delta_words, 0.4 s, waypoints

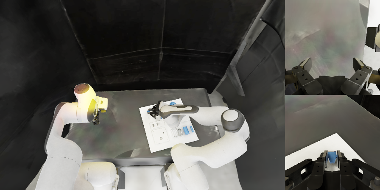R 36 1187 564, -75 61 26, 32 -1 95, 19. L -297 911 400, -2 100 1, 3 1 -100, 85. Camera 1222, -2 85 52, 100 2 0

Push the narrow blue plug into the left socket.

R left 5 up 36 near 5 tipnear 5 ccw 4 tipright 23 close 19
